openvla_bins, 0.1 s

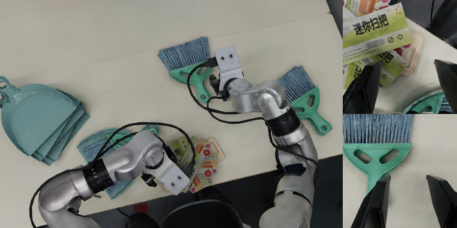R 125 -99 922, -18 -37 91, 95 -30 7, 41. L -18 147 883, 20 49 85, -72 66 -21, 59. Camera 937, 0 -27 -96

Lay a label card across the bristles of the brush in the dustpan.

128 128 128 128 128 128 130 131 127 128 130 130 142 194
